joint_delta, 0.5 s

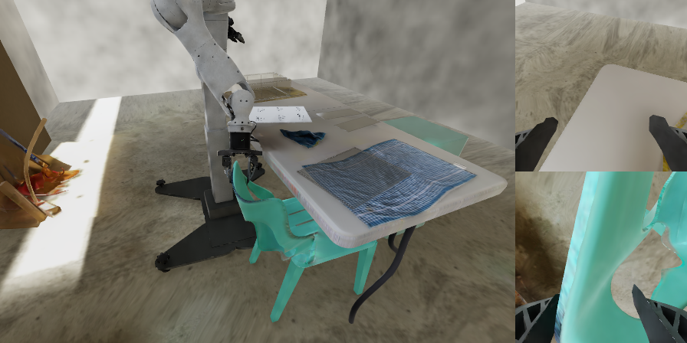R joints 7 37 -63 -94 -44 9 39, -56 -609 -12, -15 -38 -91, 99 -11 -12, 57. L joints 92 -82 -161 -123 41 59 -79, 284 578 296, 75 35 -56, 43 -90 1, 82. Camera -218 -1270 471, 27 79 -55, 95 -32 0

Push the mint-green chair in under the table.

R533470497488512513532498
